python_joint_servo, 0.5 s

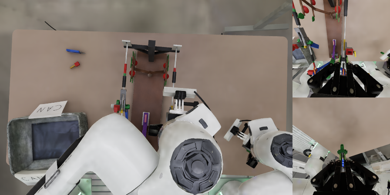R joints 17 -34 -2 -155 -13 105 -35, 277 -390 114, -21 -27 -94, 85 -53 -4, 10. L joints -47 7 -4 -93 1 101 -44, 376 -70 255, 1 -1 -100, -10 -100 1, 17. Camera 455 -8 852, 2 2 -100, -1 -100 -2
right.servo_j([0.295, -0.593, -0.027, -2.710, -0.232, 1.828, -0.613])
right.gripper.move(0.010)
left.servo_j([-0.828, 0.130, -0.067, -1.621, 0.012, 1.764, -0.768])
left.gripper.move(0.017)

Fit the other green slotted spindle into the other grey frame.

right.servo_j([0.375, -0.673, -0.153, -2.701, -0.052, 1.966, -0.817])
right.gripper.move(0.000)
left.gripper.move(0.000)
